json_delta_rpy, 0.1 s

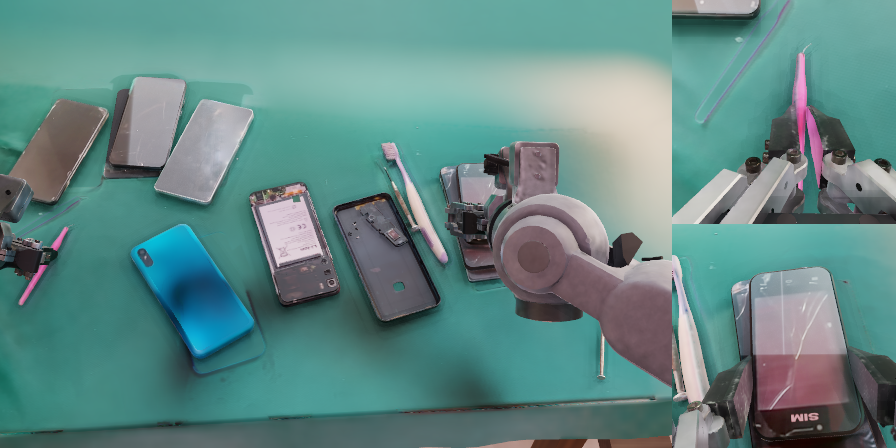R 691 -166 23, 67 -2 -74, -4 -100 0, 62. L 666 355 9, 50 -19 -84, -34 -94 1, 9. Camera 103 45 853, 57 -3 -82, -5 -100 0

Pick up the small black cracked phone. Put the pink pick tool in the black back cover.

{"right": {"grip": 0.57}, "left": {"position": {"x": 0.3, "y": -0.7, "z": 1.6}, "grip": 0.00}}
